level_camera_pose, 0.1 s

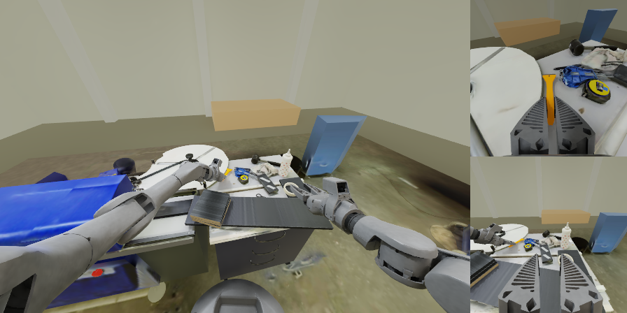R 282 439 410, -13 42 90, 99 0 14, 54. L -75 659 712, 27 70 66, 92 1 -39, 19. Base. Camera 682, 0 57 82, 100 -1 0
R571610353487542590599500514054 L481665428527570566592501461019 B500500500

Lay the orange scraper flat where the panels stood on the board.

R571610352487543590599500514055 L482657427527570566592500461000
